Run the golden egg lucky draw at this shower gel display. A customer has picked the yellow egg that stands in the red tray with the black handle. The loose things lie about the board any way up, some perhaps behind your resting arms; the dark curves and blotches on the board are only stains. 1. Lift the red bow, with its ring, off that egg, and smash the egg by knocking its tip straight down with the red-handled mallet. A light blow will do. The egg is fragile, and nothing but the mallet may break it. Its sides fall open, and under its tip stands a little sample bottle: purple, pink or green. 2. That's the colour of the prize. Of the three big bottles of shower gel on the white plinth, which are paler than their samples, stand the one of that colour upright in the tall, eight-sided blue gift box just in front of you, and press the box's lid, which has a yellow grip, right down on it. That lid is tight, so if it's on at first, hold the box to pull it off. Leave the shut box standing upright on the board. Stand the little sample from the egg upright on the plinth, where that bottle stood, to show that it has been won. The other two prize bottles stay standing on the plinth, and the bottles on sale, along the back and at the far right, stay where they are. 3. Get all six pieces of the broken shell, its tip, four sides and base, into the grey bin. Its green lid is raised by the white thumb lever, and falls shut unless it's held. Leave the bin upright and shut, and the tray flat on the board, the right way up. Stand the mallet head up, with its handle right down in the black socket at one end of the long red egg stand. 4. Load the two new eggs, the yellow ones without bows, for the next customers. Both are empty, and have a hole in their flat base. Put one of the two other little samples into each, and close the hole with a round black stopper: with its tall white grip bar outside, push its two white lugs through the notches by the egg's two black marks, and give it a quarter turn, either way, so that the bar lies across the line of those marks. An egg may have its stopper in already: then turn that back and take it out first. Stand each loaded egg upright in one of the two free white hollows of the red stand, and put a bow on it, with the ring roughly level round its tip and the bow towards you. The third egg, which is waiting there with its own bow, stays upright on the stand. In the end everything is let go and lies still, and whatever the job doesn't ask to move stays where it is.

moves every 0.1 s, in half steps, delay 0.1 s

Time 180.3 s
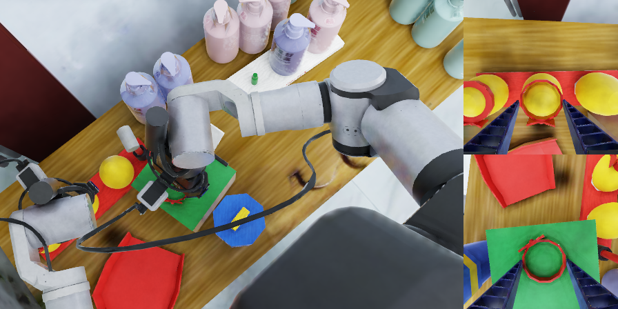C578 R472750283478594474422500563070e549669302 L416756276477594525573500569068e453679200

hold
hold
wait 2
R508464509 L507470495
R515428519 L514440491
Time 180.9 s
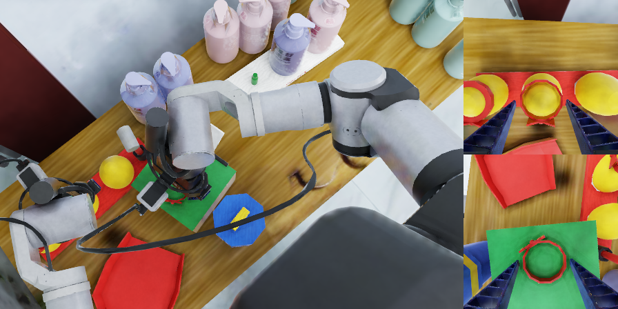C578 R472749283479594473422500563076e550668303 L417756276477594525573500569074e453679200

R523428528499504502500 L520440499502512501500
R535450530499508502500 L529458507500524500500
R549474535500512500500 L536478510498532499500
R555484535500512500500 L541486514500538500500
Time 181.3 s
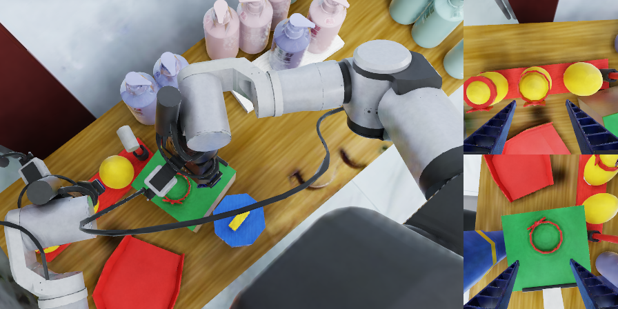C578 R478738289478594474425500566076e557664309 L422746276480594527580500560074e451679197

R560492534500514500500 L542488516499540502500
R561492537499514502500 L544488517500540500500
R558490537499514502500 L545486518500540500500
R558490537500514500500 L542486519500540500500
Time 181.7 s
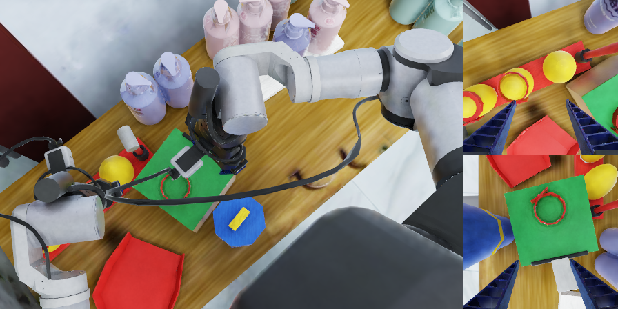C578 R491736296476594477432501573076e570662312 L431744280489594531594499534074e450678197

R556490536500514500500 L545484518501540498500
R558492537499514502500 L544484517503540500500
R558490537499514502500 L546486517503540500500
R558492537500514500500 L549486517501540498500
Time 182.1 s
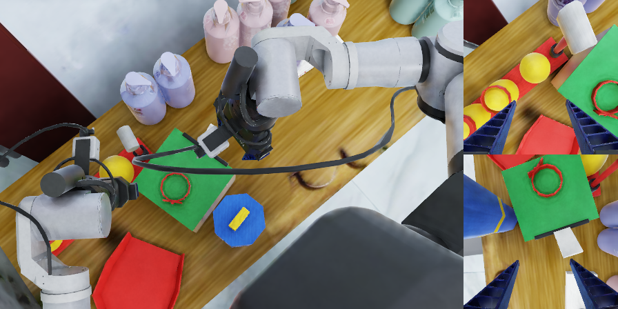C578 R503734304473594479439501579076e583658313 L441741283500594534600498505074e449677198

R556490536502514501500 L549486511503540500500
R558492537502514501500 L549488505502540501500
R559492539500514500500 L552494495502540501500
R558492537499514502500 L552494492502538501500
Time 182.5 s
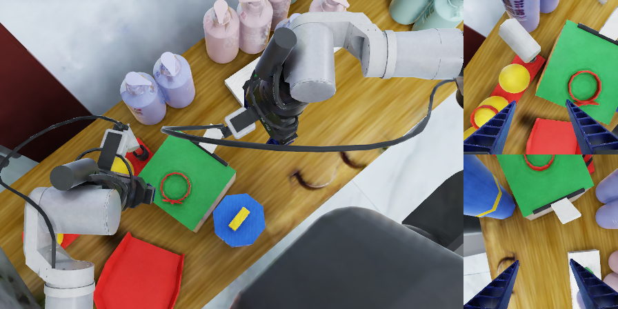C578 R515733311471594482447500585076e595653313 L452738285510594534597498476074e448675200

R533492523499510502500 L531500492500522500500
R528494519500508500500 L526502488499520502500
R531494522500508500500 L532502485500524503500
R537494525500508500500 L534500485502524501500
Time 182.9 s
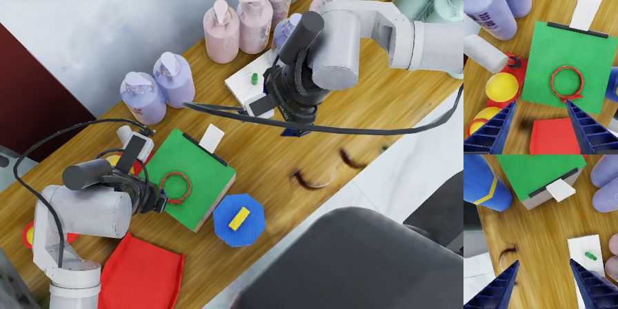C578 R523732316470594484453501589076e603648311 L459738284516593532591499458074e448675199

R521496516 L521502489500516500500
R508498509 L516502490500512500500
R500498503 L518502489499512502500
R499498504 L518502489499512502500
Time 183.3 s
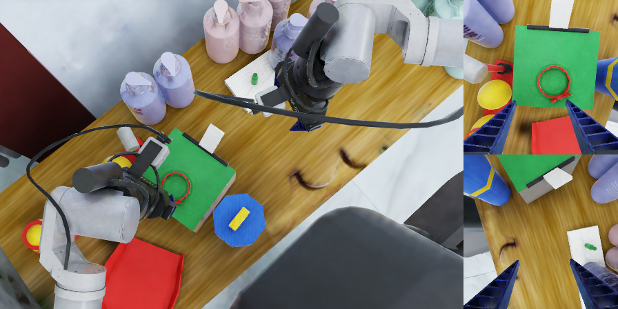C578 R527732319470594484456501590076e606646311 L464738282520593530585499447074e448676199

R499498504 L515502492500512500500
R499498504 L512500492500510500500
R499496502 L509502492500508500500
R497496503 L509502492500508500500
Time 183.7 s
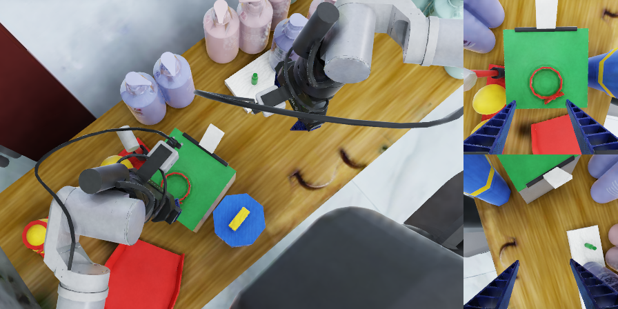C578 R527732319470594484456501590076e606646311 L467738281522593529581499441074e448676198

L509502492499508502500
L508502494
L505500497
hold
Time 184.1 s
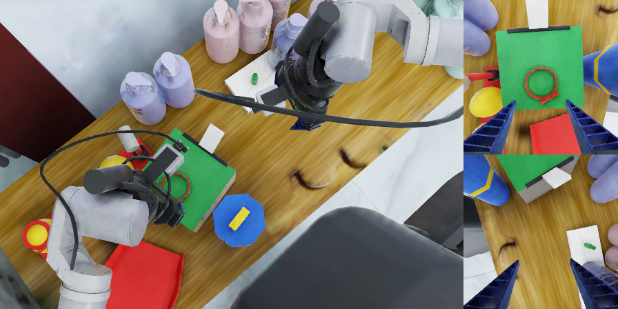C578 R527732319470594484456501590076e606646311 L469738280523593528578500438074e448676198

hold
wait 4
L508526507502502501500
L515552516
L519564514
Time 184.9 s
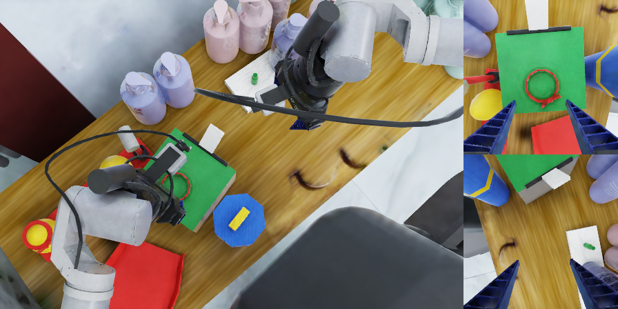C578 R527731319469594484456501590076e606645311 L469739281522593528578501437074e449676199

L512560513
L505536507498500499494
L500512500498500499494
L500500500500500500488
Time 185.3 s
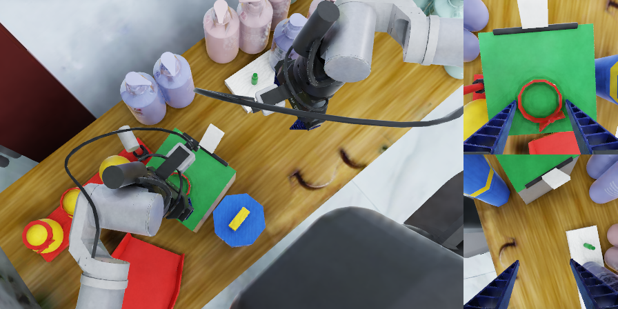C578 R527731319469594484456501590076e606645311 L472750283522594528577500437072e453679201

L500498503503500500488
L499500502501500498488
L497500500500500500488
L496500499500500500494
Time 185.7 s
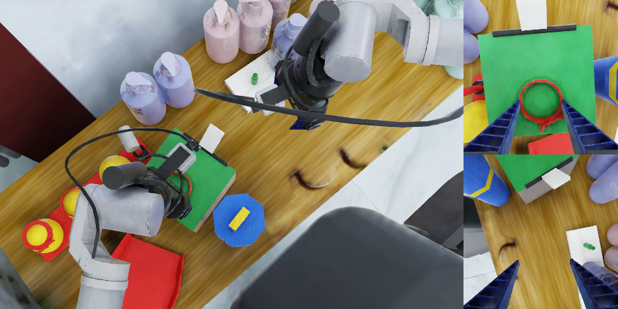C578 R527731319469594484456501590076e606645311 L473750284523593528577500436061e453679201

L497500500500500500494
L490478499500494500494
L482454500501490498504
L465460509503478497500
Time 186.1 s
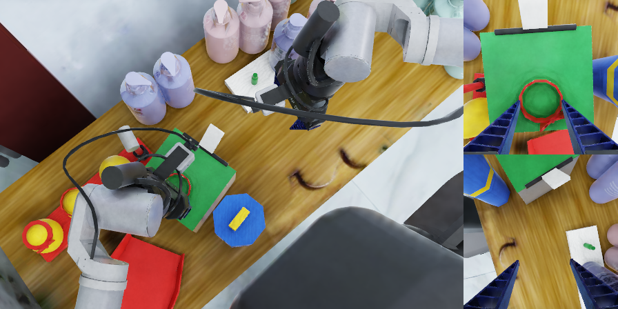C578 R527731319469594484456501590076e606645311 L472747283522593528579500438061e452678201

L453478517504468495500
L448492513503464497500
L444498509500462497500
L444504504497462497500
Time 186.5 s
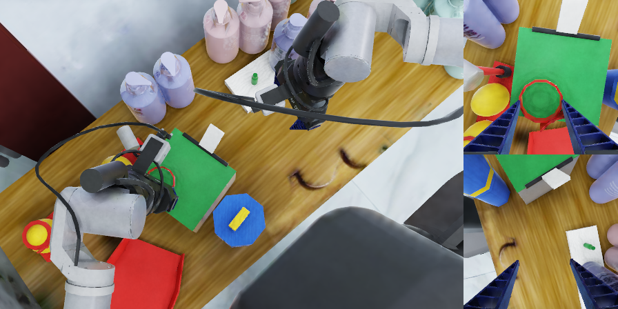C578 R527731319469594484456501590076e606645311 L463743286518592534590498457061e451678199

L441506501493462499500
L442508500493462499500
L444506504494462500500
L444506506496462502500
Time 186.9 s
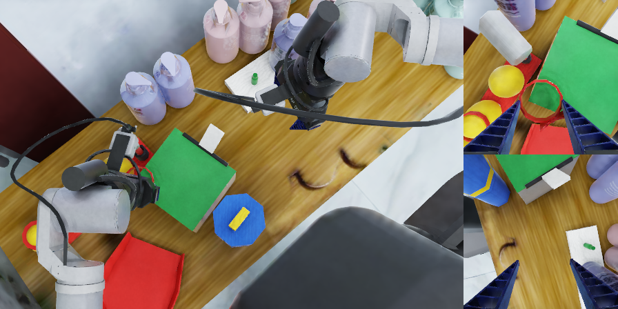C578 R527731319469594484456501590076e606645311 L452744286509594534599496484061e451677200

L446504513497464503500
L465500509500478503500
L473498513503482503500
L470500516503480503500
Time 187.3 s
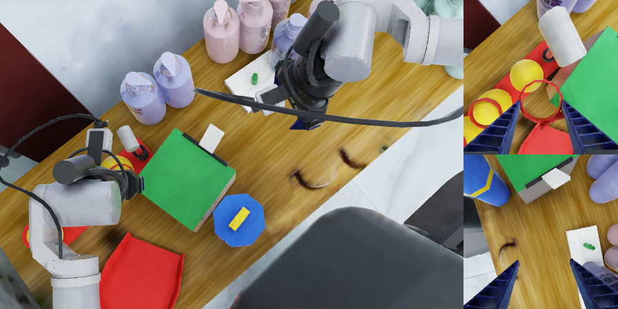C578 R527731319469594484456501590076e606645311 L443745288500594533600498505061e451677203

L468500515503480503500
L477500511503484503500
L487504512502490501500
L490504515
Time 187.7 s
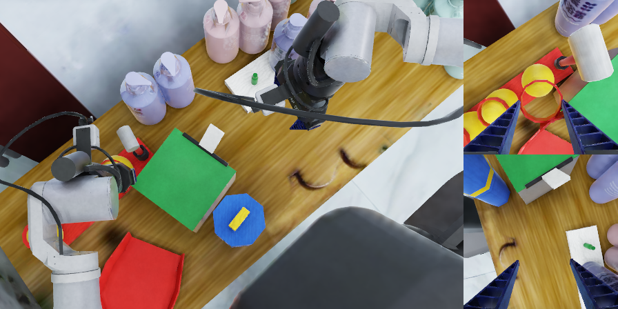C578 R527731319469594484456501590076e606645311 L438746290494594534599500517061e452676204

L491504513503496500500
L491504511503494500500
L494506510e492490509
L492504512500496500500e491486511
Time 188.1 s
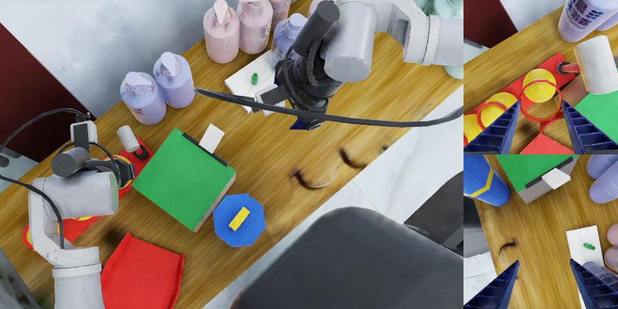C578 R527731319469594484456501590076e606645311 L437747292493593535598500520061e452676206

L489504509499496502500
L493504505
hold
hold
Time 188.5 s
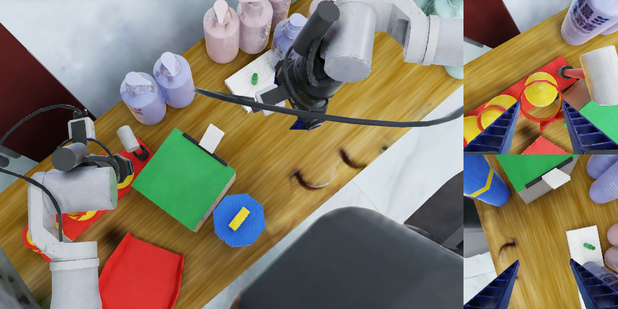C578 R527731319469594484456501590076e606645311 L436747294492594534598500522061e452674208

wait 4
L502514501
L502530501
L501538498
L500540494
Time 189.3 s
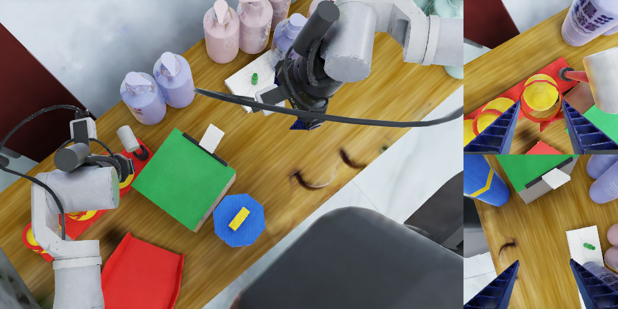C578 R527731319469594484456501590076e606645311 L436751295492593535598500522061e453674209

L500534494
L501526496
L500514497500500500514
L500504497500500500513e493496496
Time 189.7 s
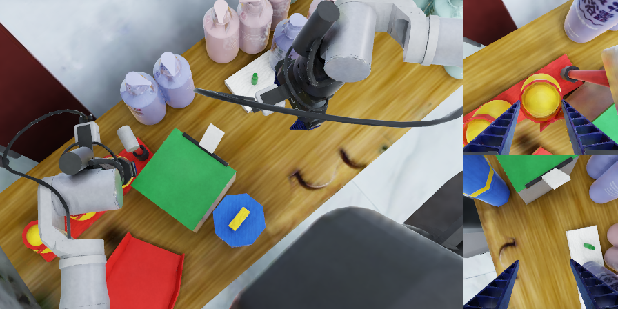C578 R527731319469594484456501590076e606645311 L436756294492593535598500522063e454675210

L500502497500500500509e490496496
hold
hold
hold
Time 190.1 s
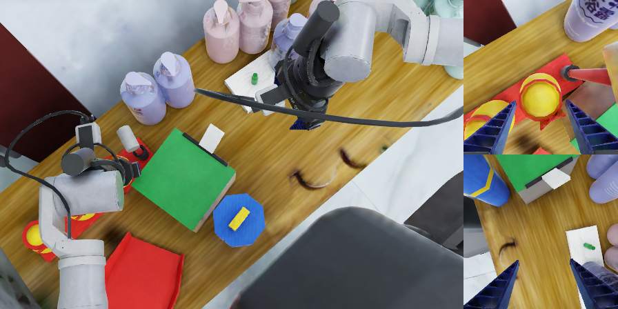C578 R527731319469594484456501590076e606645311 L436757294492593535598500522073e453675209

L501462490
L503426481
L514432481506490502500
L526454480509478502500
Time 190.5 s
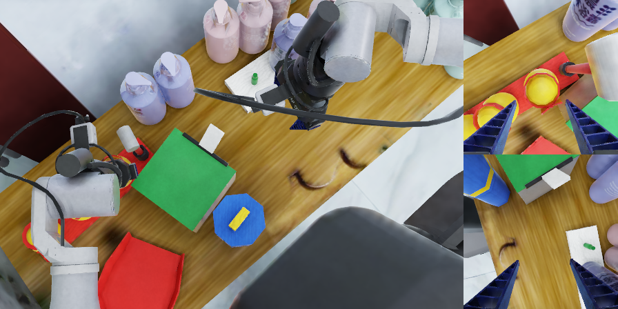C578 R527731319469594484456501590076e606645311 L436748292491593535597501524073e451675205

L538476472510474504500
L537480474512472505500
L540486466516476506500
L542486468519480509500
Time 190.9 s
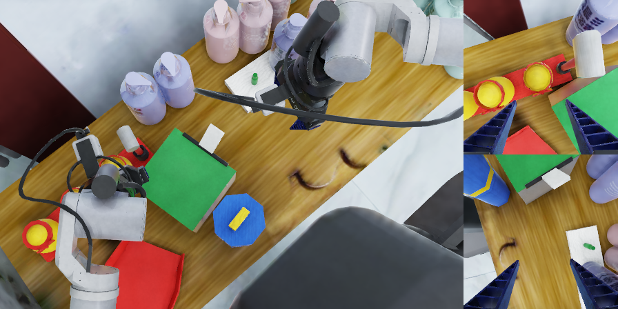C578 R527731319469594484456501590076e606645311 L442742287480589540590501543073e453680196

L540492461519486509500
L533494465518490510500
L525496471516492509500
L519498485509496505500
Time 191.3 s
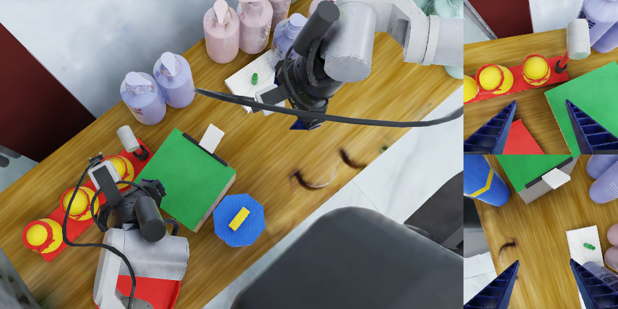C578 R527731319469594484456501590076e606645311 L448740281469581549585501553073e460686185

L513500485507498504500
L510498485509496505500
L513500482507496504500
L511498488506498502500
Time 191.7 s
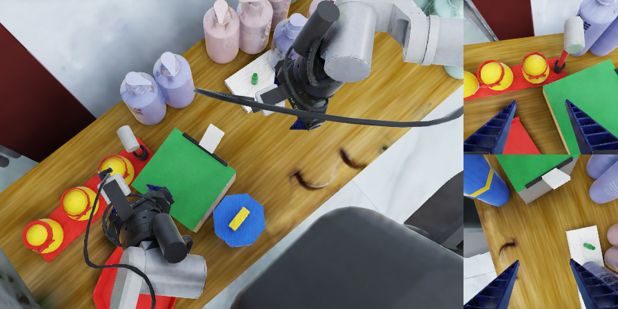C578 R527731319469594484456501590076e606645311 L451739278464577554584501555073e463688179

L509500489505498504500
L508500488505496504500
L511500488506498502500
L511498491506498502500
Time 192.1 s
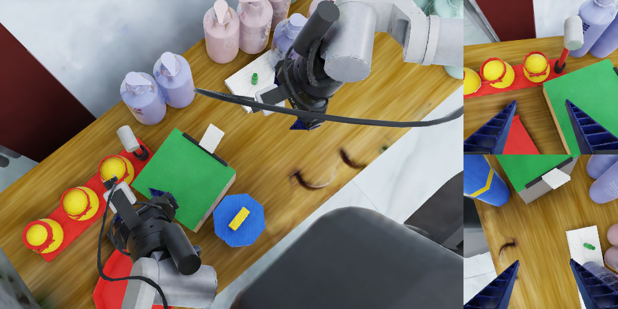C578 R527731319469594484456501590076e606645311 L453738276461573556582501557073e465689175

L504502493
L503502497
hold
hold
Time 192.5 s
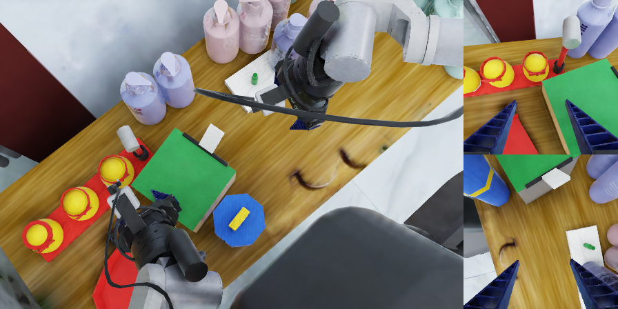C578 R527731319469594484456501590076e606645311 L453738275460572557582500557073e467689173

hold
hold
hold
hold
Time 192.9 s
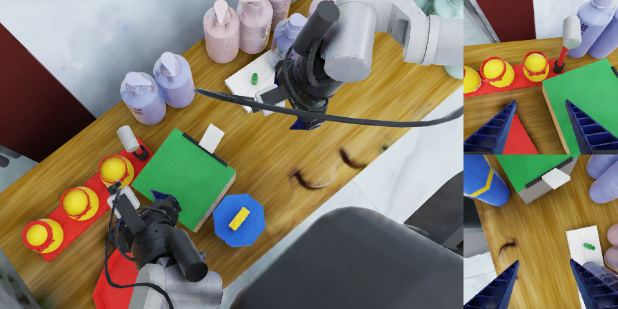C578 R527731319469594484456501590076e606645311 L453738275460572557582500557073e467689173

hold
hold
hold
hold
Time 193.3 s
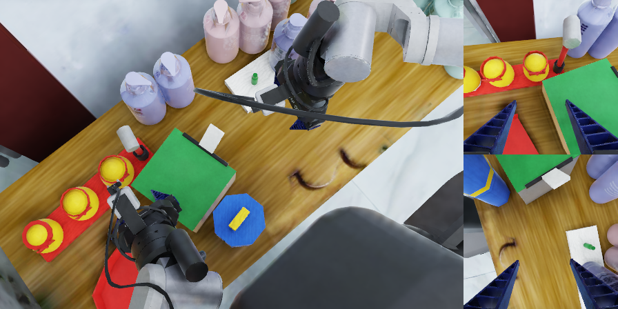C578 R527731319469594484456501590076e606645311 L453738275460572557582500557073e467689173

hold
hold
hold
hold
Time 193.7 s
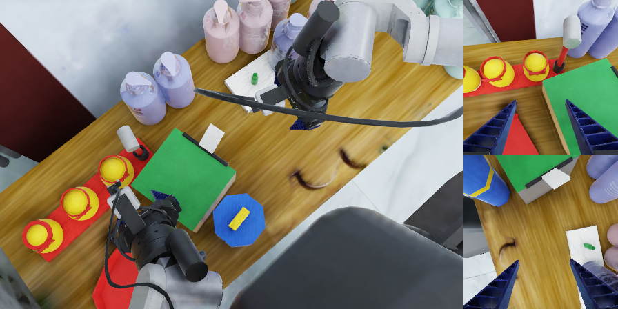C578 R527731319469594484456501590076e606645311 L453738275460572557582500557073e467689173

done
